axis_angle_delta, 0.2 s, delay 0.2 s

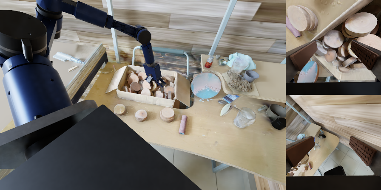R 325 -510 480, 77 -1 -64, -35 -85 -40, 75. L 484 350 106, 11 -24 -96, 7 97 -23, 74. Base. Head 42 50. Camera 8 42 720, 48 43 -77, 67 -74 0

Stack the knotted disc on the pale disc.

right position: 0.0 0.0 0.0
left position: 0.8 -0.6 -2.0; rotation: -0.47 -0.77 -0.43 1.8; gripper: 7.5
head: -0.1 0.0
